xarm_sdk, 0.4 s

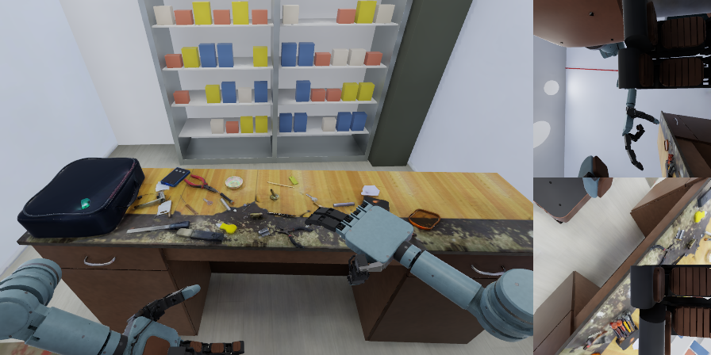R 420 -181 157, 11 -7 -99, -96 -26 -9, 144, tips -80 -43 124, -125 -203 92, -100 -216 87, -14 -81 61, 5 -92 52. L 256 104 188, 22 -76 61, -39 -64 -66, 147, tips -81 47 121, -118 210 87, -92 223 82, -12 82 62, 8 92 53. Base. Camera 56 2 664, 79 0 -61, 0 -100 0
right.set_servo_cartesian([420.3, -181.3, 156.9, -174.9, -5.4, -75.6])
right.set_gripper_position(844)
right.move_thumb(-79.6, -42.8, 123.7)
right.move_index(-125.1, -203.5, 92.1)
right.move_middle(-99.8, -216.0, 87.3)
right.move_ring(-14.0, -81.1, 60.9)
right.move_little(5.4, -91.7, 51.8)
left.set_servo_cartesian([255.8, 104.0, 187.6, -47.0, -26.2, 174.0])
left.set_gripper_position(847)
left.move_thumb(-81.4, 47.4, 120.6)
left.move_index(-118.0, 210.2, 86.7)
left.move_middle(-92.5, 222.6, 82.0)
left.move_ring(-12.0, 82.5, 61.6)
left.move_little(8.4, 91.9, 53.5)
base.move(0.0, 0.0, 0.0)

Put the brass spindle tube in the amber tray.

right.move_thumb(-79.6, -42.9, 123.7)
right.move_index(-125.5, -204.0, 91.5)
right.move_middle(-100.1, -216.4, 86.8)
right.move_ring(-14.0, -81.4, 61.7)
left.set_servo_cartesian([255.8, 104.0, 187.5, -47.0, -26.3, 174.1])
left.set_gripper_position(848)
left.move_thumb(-80.9, 47.0, 120.6)
left.move_middle(-92.4, 222.4, 82.1)
left.move_ring(-12.0, 82.2, 61.0)
left.move_little(8.4, 91.7, 52.8)
base.move(18.6, 7.6, 0.0)
